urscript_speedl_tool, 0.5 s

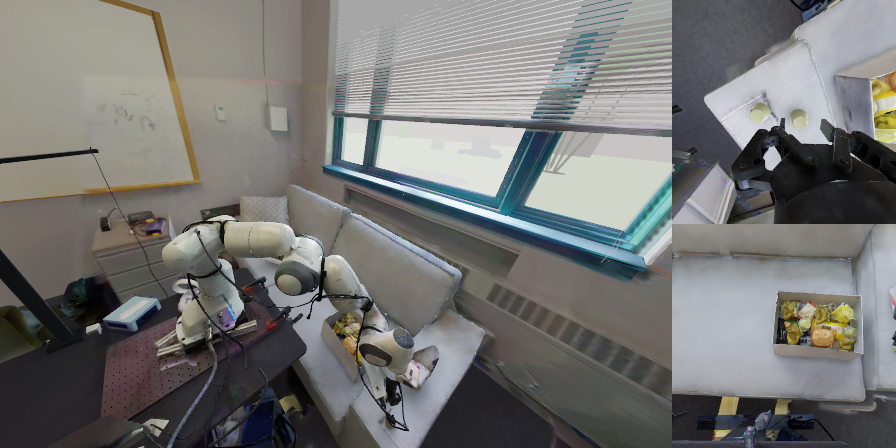R 260 946 411, -1 100 1, -21 -2 98, 62. Camera 1075, 3 45 89, 100 -6 0

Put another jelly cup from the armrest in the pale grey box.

speedl(in_tool([0.001, 0.000, 0.026, 0.00, 0.00, 0.00]), a=5)
rq_move(62)
